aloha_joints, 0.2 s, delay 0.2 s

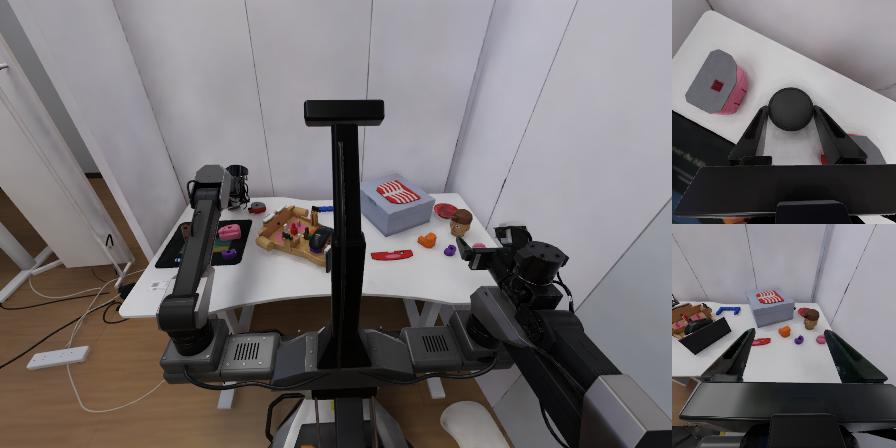R joints 0 1 -2 -2 0 -1, 130 -330 241, 100 1 -9, 1 -100 0, 92. L joints 3 155 -121 7 19 -20, 621 419 29, 62 37 -69, 51 -86 -1, 57. Camera -367 25 673, 79 -2 -61, -3 -100 0
[0.054, 2.707, -2.109, 0.115, 0.333, -0.348, 0.62, 0.004, 0.019, -0.028, -0.028, 0.001, -0.020, 1.00]

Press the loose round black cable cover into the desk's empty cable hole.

[0.056, 2.732, -2.119, 0.101, 0.330, -0.349, 0.50, 0.004, 0.019, -0.028, -0.028, 0.001, -0.020, 1.00]
